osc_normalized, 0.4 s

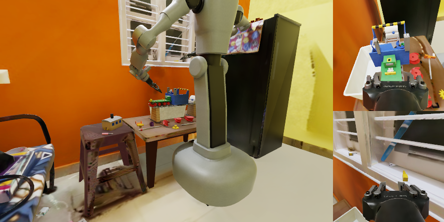R 593 -204 584, 70 62 -36, 67 -75 1, 32. L 377 193 281, 10 -76 -64, -99 1 -16, 59. Camera -814 885 450, 81 -53 -25, -54 -84 1

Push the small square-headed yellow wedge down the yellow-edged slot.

[0.098, -0.115, -0.006, 0.066, -0.058, -0.060, 0.35, 0.000, 0.000, 0.000, 0.000, 0.000, 0.000, -0.18]
